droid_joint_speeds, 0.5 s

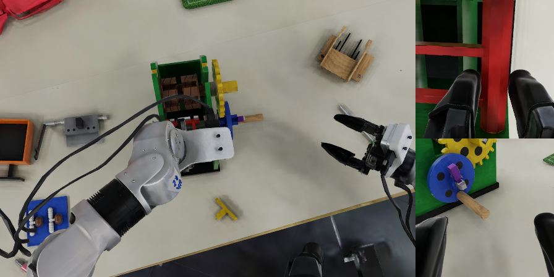R joints 3 -61 -9 5 62 -6 57, 277 -226 125, 68 73 -8, 73 -69 -5, 50. L joints -115 43 -91 4 -44 49 -56, 307 23 117, 7 -21 -98, -99 14 -10, 15. Camera 149 32 835, 24 -7 -97, -27 -96 0

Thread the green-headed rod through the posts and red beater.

[0.30, -0.10, -0.14, 0.13, -0.05, 0.03, -0.09, 0.38, 0.00, 0.00, 0.00, 0.00, 0.00, 0.00, 0.00, 1.00]
